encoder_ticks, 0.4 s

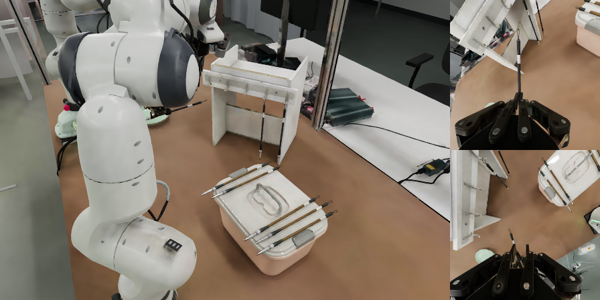R joints 38 6 13 -95 6 101 88, 343 -39 397, -10 7 -99, -59 -81 0, 28. L joints -30 5 -49 -123 45 113 -73, 263 59 267, 58 19 -80, -34 -83 -44, 6. Camera -12 -938 878, 36 70 -62, 89 -46 -1
2486,2120,2201,965,2118,3200,3050,28,1710,2105,1487,643,2561,3329,1221,6

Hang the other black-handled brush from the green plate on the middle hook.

2486,2120,2201,965,2118,3200,3050,28,1705,2155,1489,731,2621,3331,1242,0
